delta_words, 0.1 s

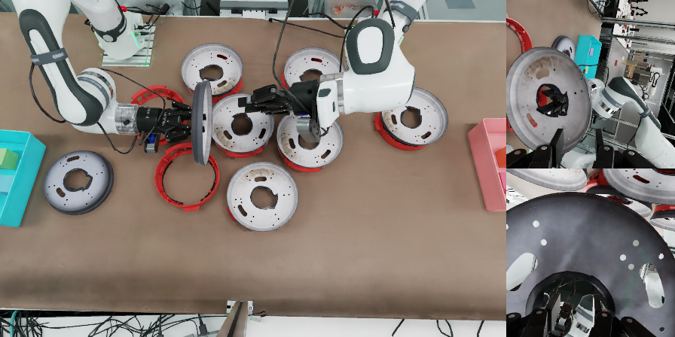R -146 780 407, 100 4 -3, 2 18 98, 39. L -13 634 378, -93 35 8, -36 -92 -17, 38. Camera 1056, 0 95 33, 100 0 0

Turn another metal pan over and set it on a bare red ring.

R right 9 up 8 near 5 tipaway 1 ccw 1 tipright 3 open 41 L left 16 up 8 near 8 tipnear 1 tipleft 2 close 1
